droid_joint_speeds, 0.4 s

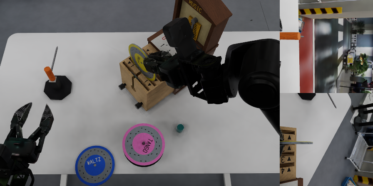R joints -47 -34 32 -115 -83 71 -33, 536 -24 260, 61 49 -62, 63 -78 0, 4. L joints 39 42 3 -126 33 -5 16, 432 300 170, 98 -10 -15, -10 -100 -1, 45. Camera 139 -4 858, 44 1 -90, 0 -100 -1

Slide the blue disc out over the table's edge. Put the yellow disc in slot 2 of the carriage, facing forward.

[0.15, -0.08, 0.15, -0.01, 0.32, -0.23, 0.23, 1.00, 0.00, 0.00, 0.00, 0.00, 0.00, 0.00, 0.00, 0.53]
